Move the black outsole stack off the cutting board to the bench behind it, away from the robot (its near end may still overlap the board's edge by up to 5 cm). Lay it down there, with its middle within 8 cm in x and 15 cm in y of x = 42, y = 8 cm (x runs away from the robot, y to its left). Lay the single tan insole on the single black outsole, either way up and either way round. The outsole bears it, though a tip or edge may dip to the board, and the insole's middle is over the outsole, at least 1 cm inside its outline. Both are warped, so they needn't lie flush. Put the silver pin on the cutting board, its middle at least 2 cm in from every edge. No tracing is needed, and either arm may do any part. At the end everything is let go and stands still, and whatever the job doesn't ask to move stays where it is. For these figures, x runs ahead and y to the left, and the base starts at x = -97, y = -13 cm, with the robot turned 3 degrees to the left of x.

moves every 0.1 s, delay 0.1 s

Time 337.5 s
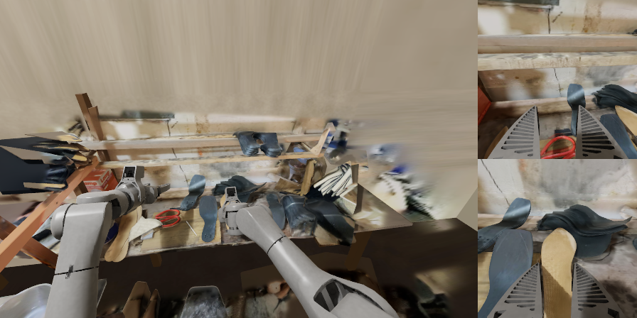C528 R484654421486562577599501517058e533596281 L415615414503544590600499497072e421605262 E500527

R500500500500500499492
R500500500500500499492
R500500500500500499495
R500500500500500500495
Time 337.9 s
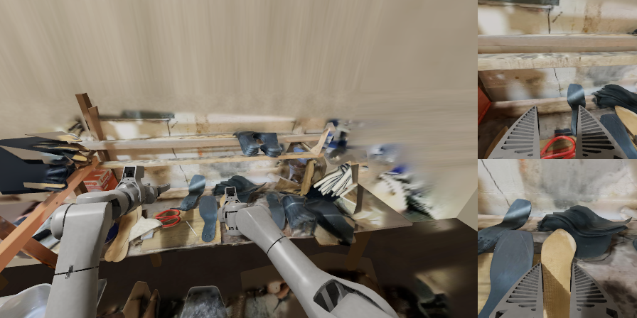C528 R484654421486562578599500517054e533596281 L415615414503544590600499497072e421605262 E500527

R500483500500499500506
R500466500
R491459493505501500500
R480460486510501501500
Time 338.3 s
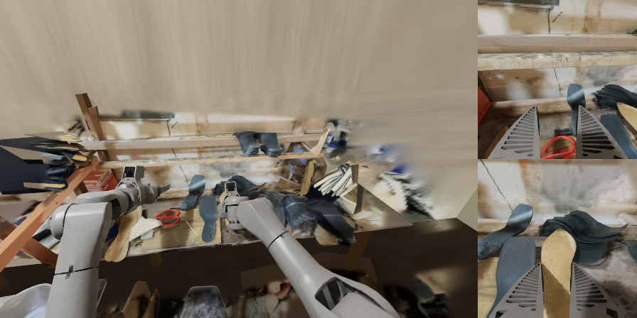C528 R484646421487561578599500517054e533596281 L415615414503544590600499497072e421605262 E500527

R482480486507500502500e502510484
R495496495
R503501500
hold
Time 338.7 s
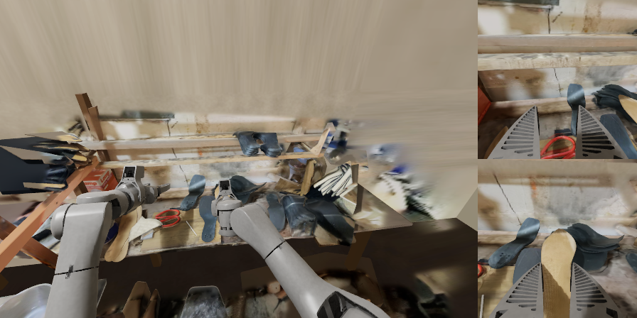C528 R479638417486554583599500516054e533598276 L415615414503544590600499497072e421605262 E500527

hold
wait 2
R483507486e491501489
R454513461503500500500e476504466
R444512453504500501500e473503459
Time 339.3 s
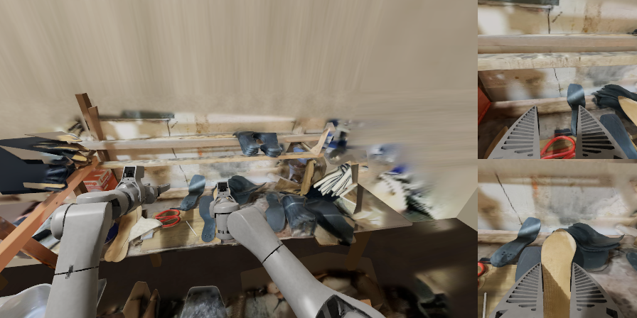C528 R472640412487552584599498516054e531599272 L415615414503544590600499497072e421605262 E500527

R466509470e484501476
R492503492
hold
hold
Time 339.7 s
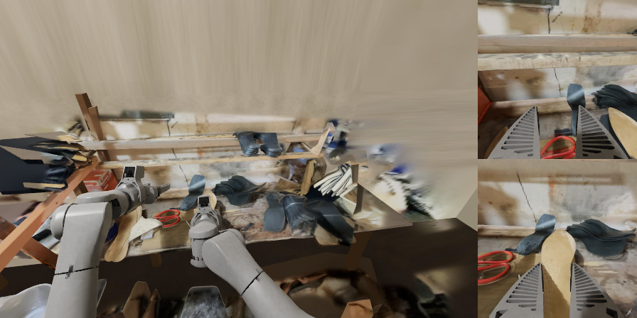C528 R463642404486551585599500516054e526599265 L415615414503544590600499497072e421605262 E500527

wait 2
R501506500
R501512500
R499515499500501500500
R499511499
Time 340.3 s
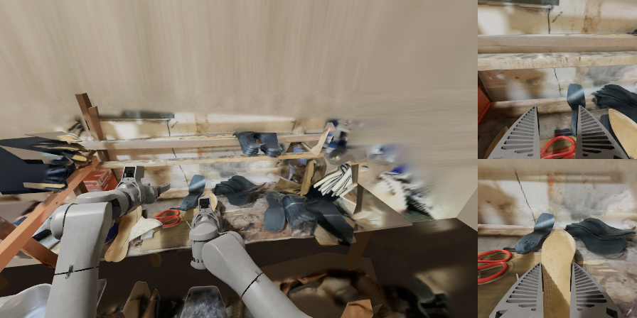C528 R464645405487551585599500515054e526599265 L415615414503544590600499497072e421605262 E500527

R497506498
R498502499500499500525e505502504
R498502498499499500525e506502504
R501499501500500500515
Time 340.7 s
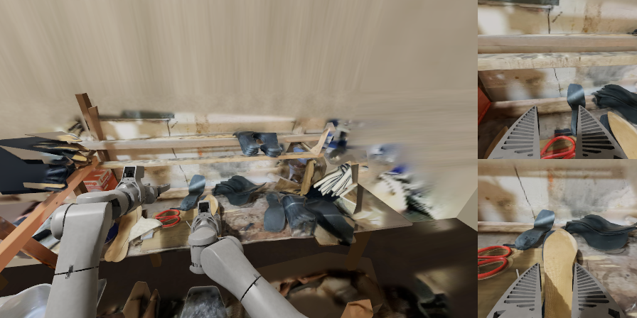C528 R463647404487551585599500515075e526600265 L415615414503544590600499497072e421605262 E500527

R500498501
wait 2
R498499500
R500479490
R502459480
